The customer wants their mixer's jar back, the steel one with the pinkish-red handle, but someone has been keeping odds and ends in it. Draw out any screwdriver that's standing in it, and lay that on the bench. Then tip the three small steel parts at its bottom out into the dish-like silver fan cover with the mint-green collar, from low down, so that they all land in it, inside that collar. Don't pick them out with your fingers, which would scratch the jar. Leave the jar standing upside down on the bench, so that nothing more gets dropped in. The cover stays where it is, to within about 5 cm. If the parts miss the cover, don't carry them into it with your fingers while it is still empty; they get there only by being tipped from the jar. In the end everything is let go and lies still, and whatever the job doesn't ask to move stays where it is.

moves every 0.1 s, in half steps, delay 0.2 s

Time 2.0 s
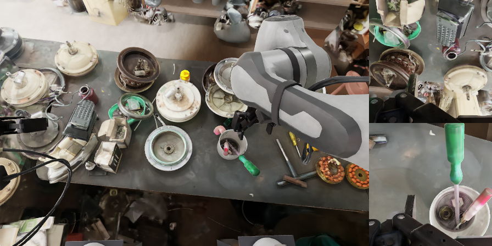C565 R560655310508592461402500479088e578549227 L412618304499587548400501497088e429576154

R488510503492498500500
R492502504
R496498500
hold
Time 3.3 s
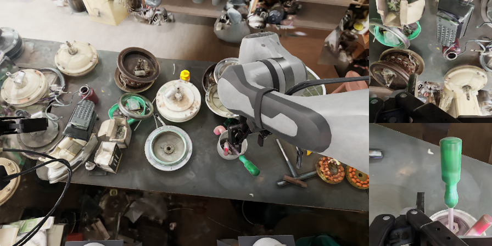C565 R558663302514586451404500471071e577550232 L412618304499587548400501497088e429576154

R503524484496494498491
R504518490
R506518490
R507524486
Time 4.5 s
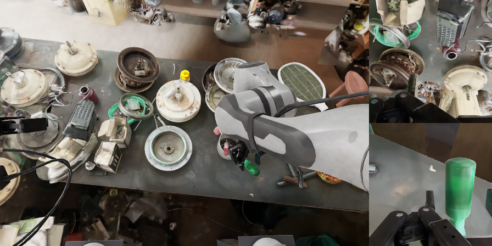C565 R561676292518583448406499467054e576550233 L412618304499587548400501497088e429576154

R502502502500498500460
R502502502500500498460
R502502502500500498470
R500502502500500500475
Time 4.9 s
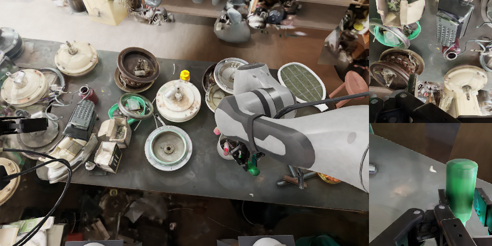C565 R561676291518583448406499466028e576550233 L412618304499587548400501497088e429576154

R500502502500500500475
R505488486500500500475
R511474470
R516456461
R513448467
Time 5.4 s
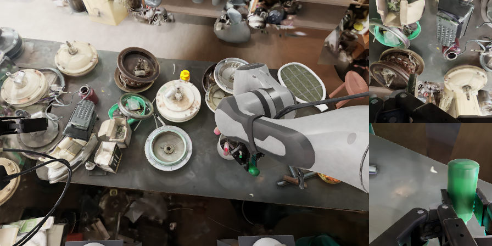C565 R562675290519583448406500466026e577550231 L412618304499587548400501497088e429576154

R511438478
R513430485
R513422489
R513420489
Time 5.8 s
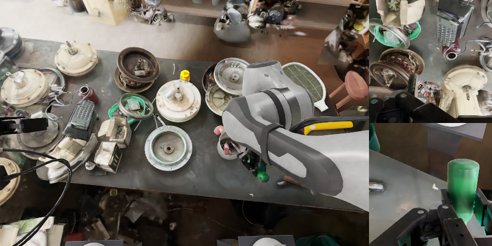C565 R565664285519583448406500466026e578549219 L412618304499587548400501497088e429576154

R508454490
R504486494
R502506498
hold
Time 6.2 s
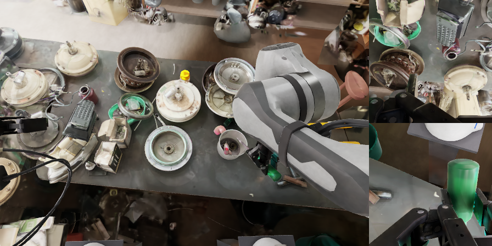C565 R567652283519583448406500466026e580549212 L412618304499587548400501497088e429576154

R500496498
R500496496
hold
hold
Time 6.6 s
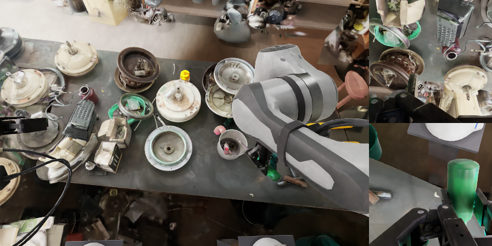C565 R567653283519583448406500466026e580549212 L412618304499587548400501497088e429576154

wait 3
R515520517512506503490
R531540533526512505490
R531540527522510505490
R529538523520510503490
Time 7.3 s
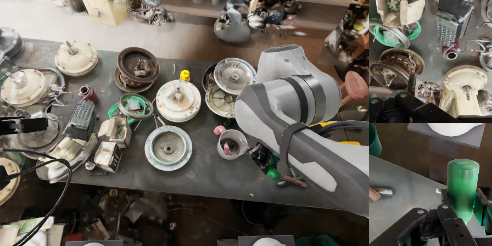C565 R568655286516586452405501469026e580549211 L412618304499587548400501497088e429576154

R528540537526514501490
R533536531524510503490
R531538523522510503490
R528538537526512503490
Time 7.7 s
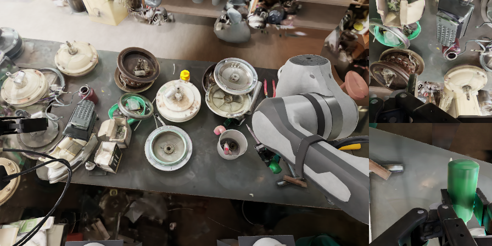C565 R575663292510594466402502478026e581550206 L412618304499587548400501497088e429576154

R529538529520510503490
R531538525520510503490
R530538537526512503490
R529536529524510503490
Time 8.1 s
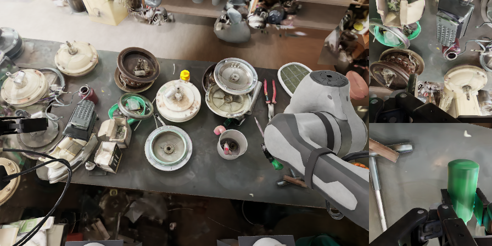C565 R581671298505598481401503487026e581550204 L412618304499587548400501497088e429576154

R525544521520508503490
R525546533522510503490
R525544527518510503490
R517552517512506503490
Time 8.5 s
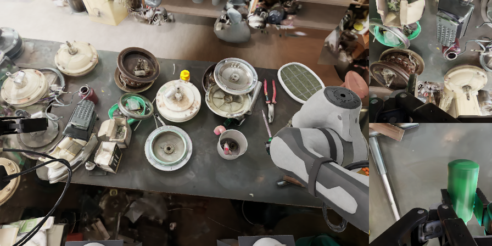C565 R586678304502600497400502495026e582550205 L412618304499587548400501497088e429576154

R511552519512506501490
R513556517512506501490
R509562512508502500490
R504562510504502502490
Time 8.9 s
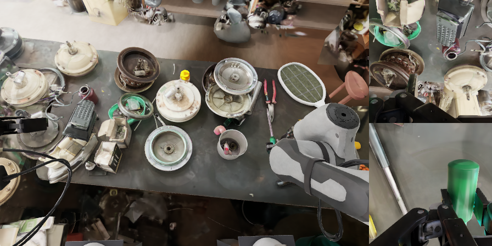C565 R590689308501600507400501501026e582549215 L412618304499587548400501497088e429576154

R504566508
R502542508
R500528508
R498528504
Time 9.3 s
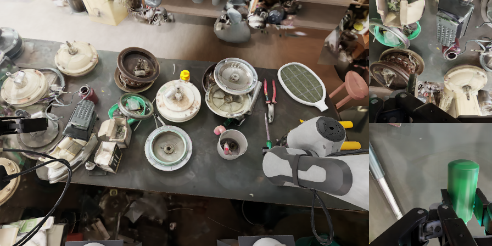C565 R592702309500600509400500502026e583549231 L412618304499587548400501497088e429576154

R498540502
R500532504
R500520504
R498516504
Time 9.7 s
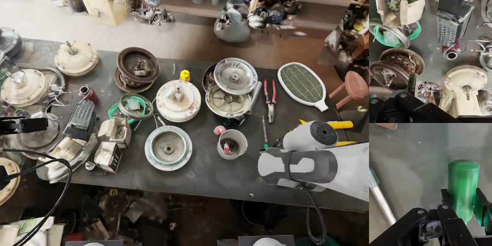C565 R592708309500600510400500502026e583551240 L412618304499587548400501497088e429576154

R498518504
R498516504
R500514502
R500514502
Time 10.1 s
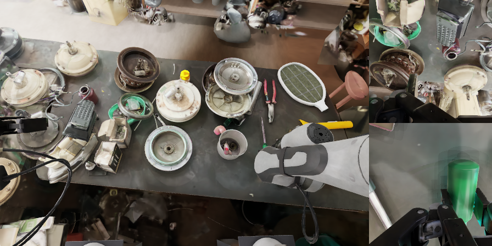C565 R591712310500600510400500502026e583553245 L412617304499587548400501497088e429576154

R500512504
R500506504
hold
hold
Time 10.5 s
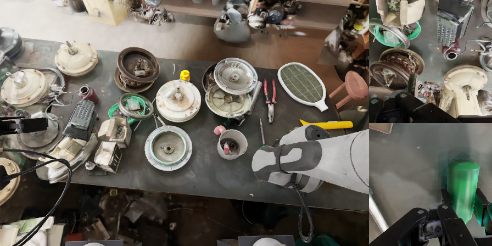C565 R592714309500600510400500502026e583554248 L412617304499587548400501497088e429576154

hold
R500500502502500500529 L528510503496504502500
R500500502502500500529 L556520506490506504500
R500502500500500500529 L574526509488508503500
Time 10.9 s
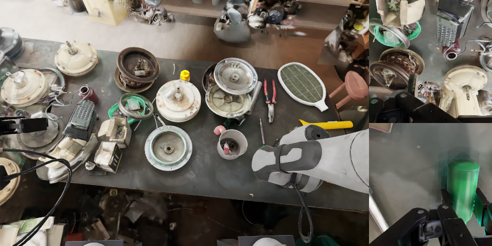C565 R592714310500600510400500502025e583554248 L413618304499588548400500498088e429576155

R498502498500500500520 L542514508492504502500
R498500500500500500510 L540512504492504500500
L554518502490506502500
L574524507488508503500
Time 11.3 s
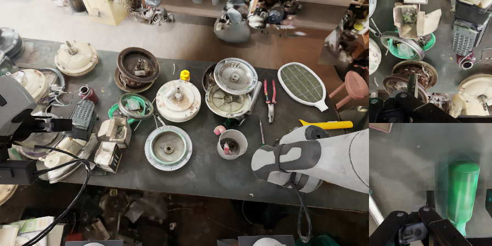C565 R592714310500599510400500502054e583554249 L424622306499591542400498502088e427572158

L544514508494504504500
R500490500 L540512506494504502500
R500482498 L554516504490506502500
R500476496 L574524509486508503500
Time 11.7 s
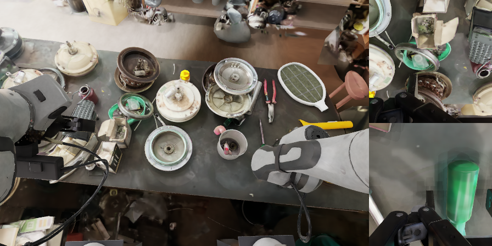C565 R591714310500599510400500502054e583554248 L435626307499593536400496507088e426567164

R500486494 L544512510492504502500
R502476496496504502500 L540512506494504502500
R502462498494508506500 L552518500492508502500
R502446500492508510500 L574526505488508503500
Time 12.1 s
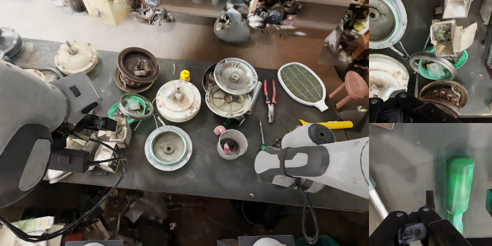C565 R591710310500599510400499503054e583552242 L446630308499596530401495512088e426562171

R500466498494504506500 L544514510492504502500
R502480502492506506500 L540510508492504502500
R504482504490510508500 L552516502490506502500
R506470508487512513500 L574524507488508503500
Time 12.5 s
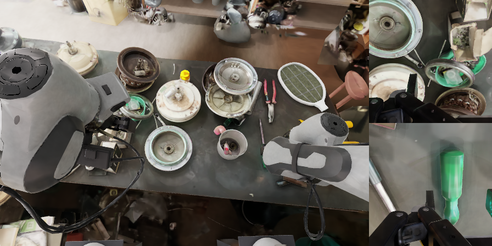C565 R591702309496600506400495508054e584550232 L457634309498597523402494517088e426557179

R504478504494506510500 L546516510492504504500
R504488502494506508508 L540512506494504502500
R502492504492510510508 L552516502492506504500
R506484510487512513505 L574524505488508503500
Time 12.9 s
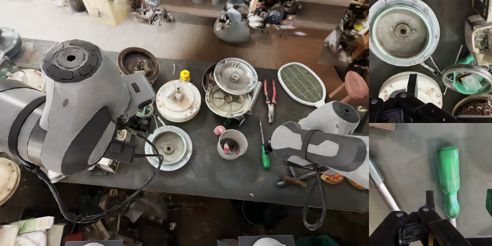C565 R592697311489599500402490516055e585549231 L468638310497599517403493522088e428553188

R506488510492508510500 L546516510490504502500
R504492508492506508500 L538510508492504502500
R502490506490510510500 L550514502492506504500
R506484510487512513500 L574524505488508503500
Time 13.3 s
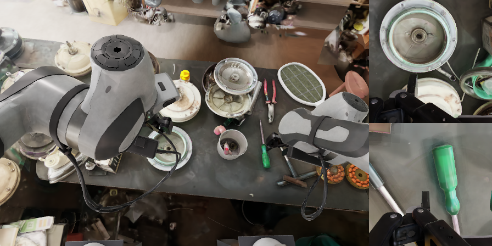C565 R593695312483598494404485524062e585550232 L478642311496599511404493527088e431550199

R506488510494508510500 L546516510492504502500
R504492508494508510507 L538510510492504504500
R502490506489510512507 L550512502492506504500
R507484512487512513506 L572524507488508505500
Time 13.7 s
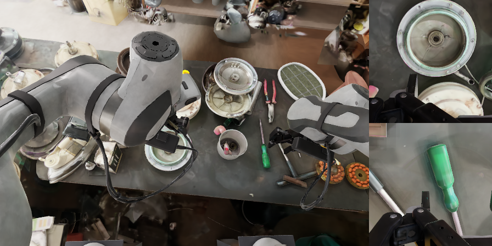C565 R594693313475596489407480532063e586550235 L489646312495600504405494532088e435549210

R506490510492508508500 L544518510492504504500
R502492506494508508500 L540512508492504504500
R500488506489510512500 L550512504492508504500
R505482512487512513500 L572524507488510503500
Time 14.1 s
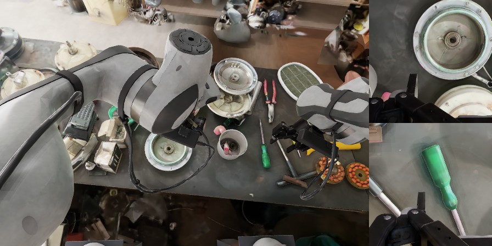C565 R595690315468594484411477540069e587551239 L500650314492600498407494536088e439550222

R506490510492508510500 L544518510492504504500
R502492508494508508508 L538510508494504504500
R502488508491510512508 L550510504492506504500
R507482512489512514505 L572522505488508503500
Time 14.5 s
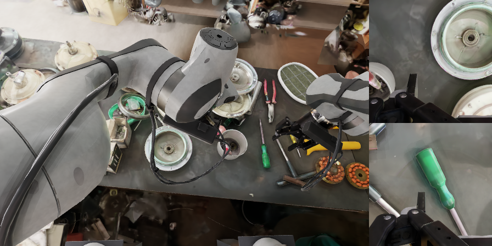C565 R596688316461590480416474548070e588552243 L511654315490599492409495542088e443552234

R506490510494508510500 L544520512492504504500
R500492508494508508500 L540510510494504504500
R500488508489510512500 L552508504492506504500
R505482512487512513500 L572522505488508505500
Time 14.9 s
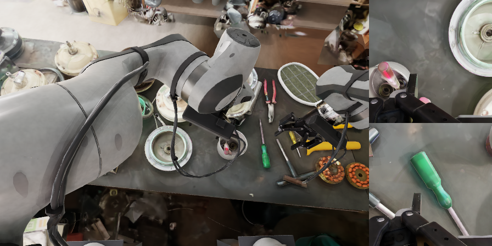C565 R597685318453586478422472556077e590554246 L522658316488598486411496546088e448557246

R507490512494508510500 L544520510492504504500
R502490510494508510507 L540510510494504504500
R500486508491510512507 L550508506492508504500
R507484512489512514506 L568522505488508505500
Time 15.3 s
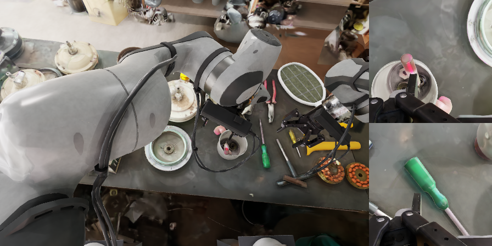C565 R598683319446581476428471563078e591555251 L532662317485597480413497550088e455565256

R506488510494508508500 L546522510492504504500
R500492508494506506500 L530506511496504502500
R498492508494506506500 L528498505496504502500
R502492508496506508500 L534508502494504504500
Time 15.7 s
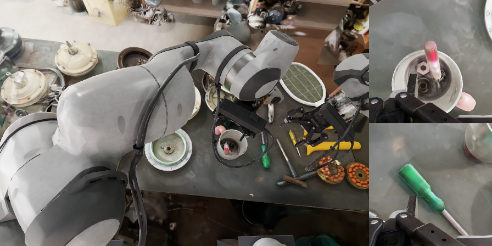C565 R599680321439575475435471570084e593557254 L543666318482595474416499554088e463574264

R504494506498506508500 L528514505494502504500
R502494504498504506500 L520504507
R500494506498502504500 L516498505498502500500
R500496506498502504500 L514502501
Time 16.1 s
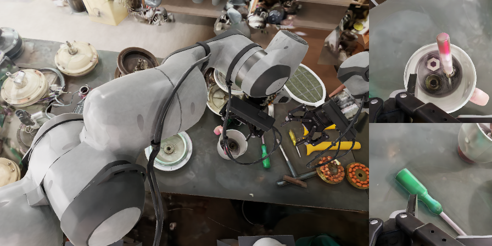C565 R599679321435572475439471574084e594558256 L549668318480594471417500556088e468581267

R500496504498504504500 L512506503498502502500
R502496504 L512504505
R502496504498502504500 L516502503498502502500
R498496504 L510500502
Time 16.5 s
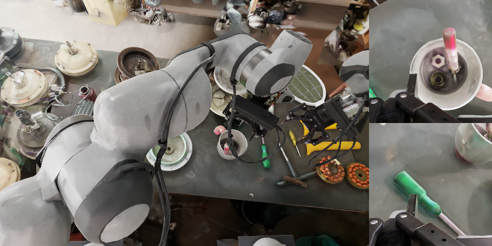C565 R599678322434570475441471575084e594559257 L551668319480593470418500557088e470584269

hold
hold
hold
hold
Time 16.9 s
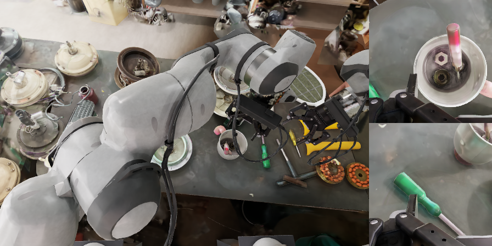C565 R599678322433569474441472576084e595559257 L553669319479593470418500557088e473587269

hold
hold
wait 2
L487516483506488500480
L474530465512476503480
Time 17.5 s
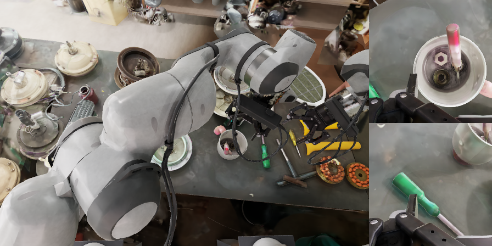C565 R599678322432569475442471576084e595559257 L553669319479593470418500557088e472586269

L464542452512472501463
L470538461510474500473
L483528477506482500483
L491526484504494500492
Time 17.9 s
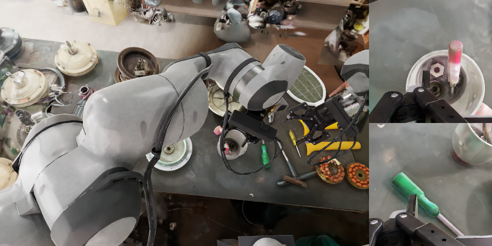C565 R599678322432569475442471576084e595559257 L548674313481595473410495544059e467577265

L495526488
L494530490500498500500
L496524494
L498516496
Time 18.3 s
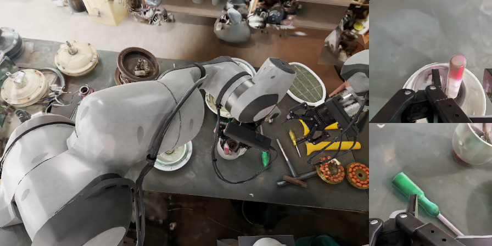C565 R599678322432569475442471576084e595559257 L545680310482595475408493539047e464574262

L498514494
L498516494502498498500
L498516494
L496514494
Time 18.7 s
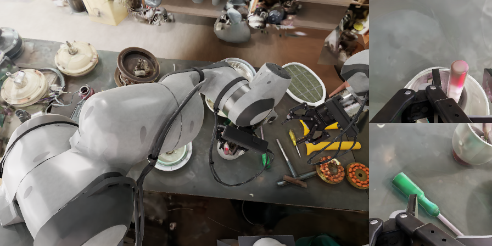C565 R599678322432569475442471576084e595559257 L545683309482595474408493538046e465574263

L498508496
L500504498500498500460
L500502498500498500460
L500502498500498500460
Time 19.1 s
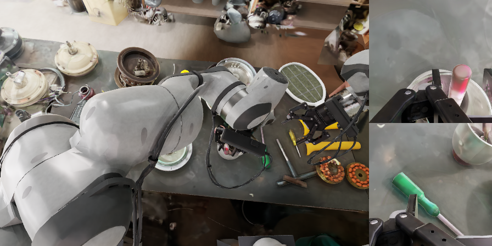C565 R599678322432569475442471576084e595559257 L544685308483595475408493538044e464574262

L500502498500500500467
L500502498500500500477
L500502500500500500484
L500502500500500500484
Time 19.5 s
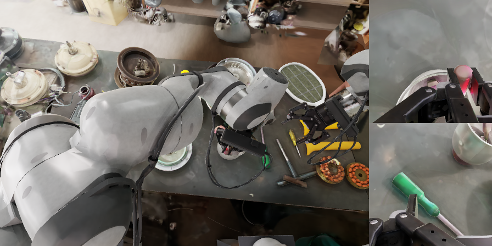C565 R599678322432569475442471576084e595559257 L544685308483595475408493537016e464573262

L498468490500500500484
L495436482
L491410476
L491414478
L493426480
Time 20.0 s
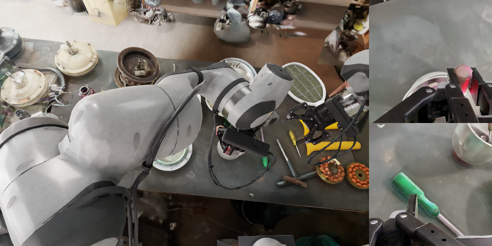C565 R599678322432569475442471576084e595559257 L544677306483595475408493538016e463570259

L493424480
L495450488
L498484496
L500510500
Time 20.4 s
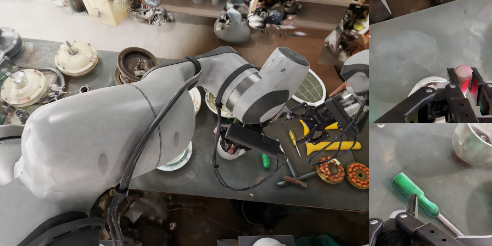C565 R599678322432569475442471576084e595559257 L543661302483595476408493537016e459564253

L502504502
L500494500
L500496500
hold
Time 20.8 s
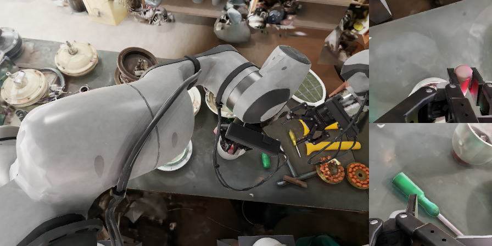C565 R599678322432569475442471576084e595559257 L543661302483595475407493537016e459564252

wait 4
L490508496514494495490
L480518491528488491490
L469526485538486492490
L471526485538486492490
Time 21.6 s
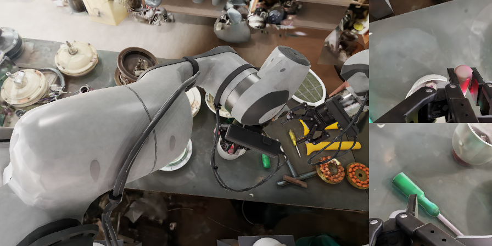C565 R599678322432569475442471576084e595559257 L542662302486597480406493534016e457562250

L476526491536486492490
L472526491536486492490
L472522491536486492490
L474524491536486490490
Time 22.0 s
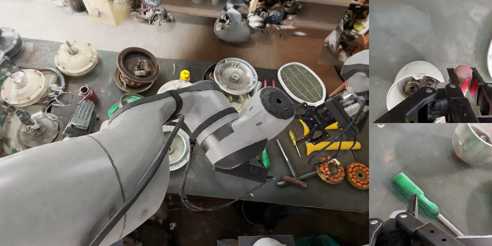C565 R599678322432569475442471576084e595559257 L537667299492600505403491522016e450554235

L472524491536486492490
L472524491536488492490
L476524491536488492490
L476526491534488490490
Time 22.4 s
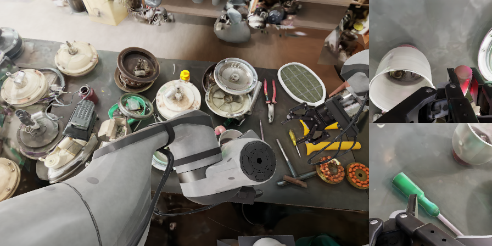C565 R599678322432569475442471576084e595559257 L532671297497595530401493510016e445551226

L478540493530488491490
L482550495524490493490
L492564498516494497490
L496570500510498496490
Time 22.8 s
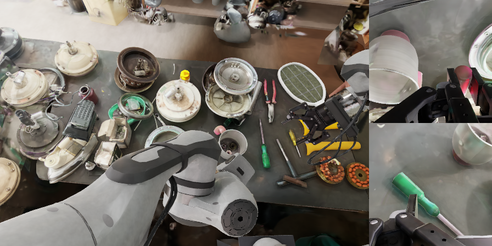C565 R599678322432569475442471576084e595559257 L527678295498586551400498500016e445551224

L498554502508498496490
L500554502
L500560502
L502570500
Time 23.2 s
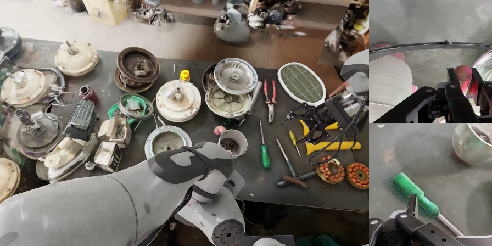C565 R599678322432569475442471576084e595559257 L526691295498582557400500497016e451554234

L502548504
L504532504
L500530500
L498538498
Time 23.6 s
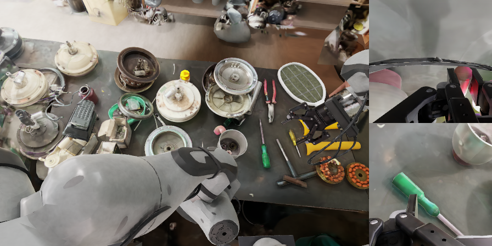C565 R599678322432569475442471576084e595559257 L526703295498582557400500497016e456559244

L502532502
L502520502
L500516500
L500514500
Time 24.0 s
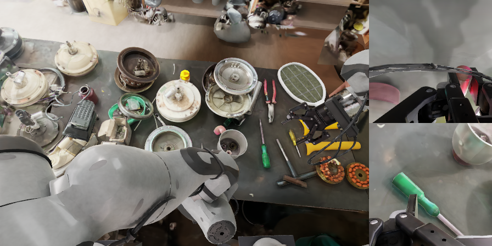C565 R599678322432569475442471576084e595559257 L526709295498582557400500497016e459562248

L500514502
L500516500
L500516498
L500510500
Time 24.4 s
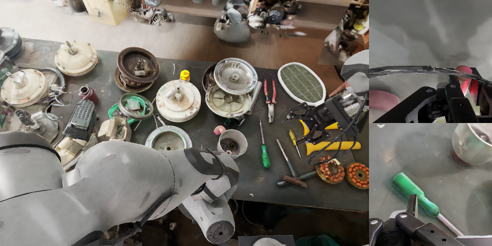C565 R599678322432569475442471576084e595559257 L526712295498582557400500497016e461564250

L500504500
hold
hold
hold
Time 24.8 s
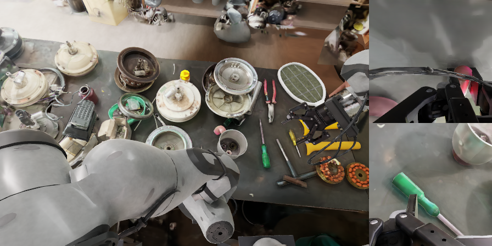C565 R599678322432569475442471576084e595559257 L526714295498582557400500497016e462565251

hold
L498500500500500500530
L498500500500500500530
L500500500500500500529
L500500498500500500520
L500486490500500500510
